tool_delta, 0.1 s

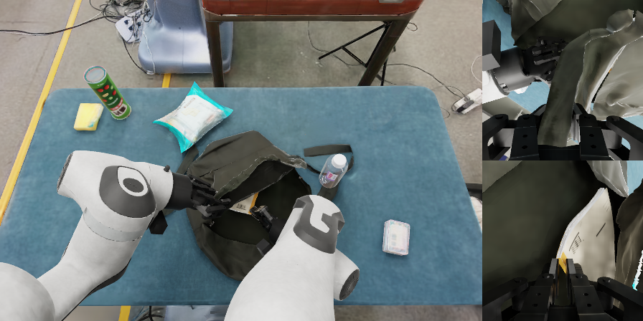R 35 822 191, -52 63 58, -40 -78 49, 7. L -51 657 184, 72 69 5, -45 43 78, 12. Camera 867, -1 92 40, 100 1 0

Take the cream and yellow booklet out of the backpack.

R496490478502505501493 L501500501500501500488
